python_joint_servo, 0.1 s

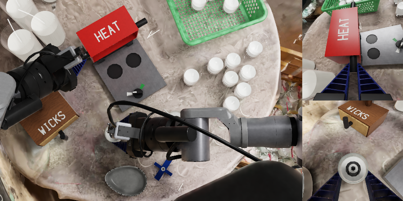R joints -30 -29 62 -97 -24 34 -82, 322 79 35, 36 67 -65, 88 -48 0, 47. L joints -78 46 -100 -56 -7 -31 28, 535 77 135, 30 -71 -64, -95 -13 -30, 17. Camera 184 30 1044, 18 -8 -98, -41 -91 0
right.servo_j([-0.524, -0.502, 1.083, -1.691, -0.411, 0.590, -1.423])
right.gripper.move(0.047)
left.servo_j([-1.369, 0.812, -1.754, -0.975, -0.119, -0.537, 0.495])
left.gripper.move(0.017)

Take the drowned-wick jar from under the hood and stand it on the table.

right.servo_j([-0.524, -0.502, 1.084, -1.690, -0.411, 0.586, -1.423])
right.gripper.move(0.061)
left.gripper.move(0.000)
